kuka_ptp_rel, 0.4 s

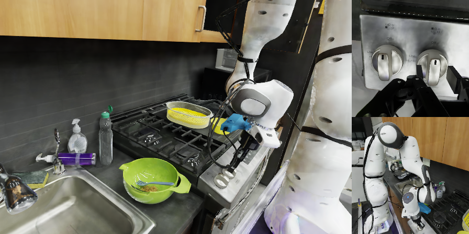R joints 2 11 -26 -164 121 166 29, 232 -152 68, 25 4 -97, 13 -99 -1, 40. Camera 17 528 522, 55 -74 -38, -77 -63 11

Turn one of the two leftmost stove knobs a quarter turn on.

PTP_REL {A1 0.17, A2 0.08, A3 -0.21, A4 0.01, A5 -0.17, A6 -0.03, A7 0.12}
GRIP(40.2)
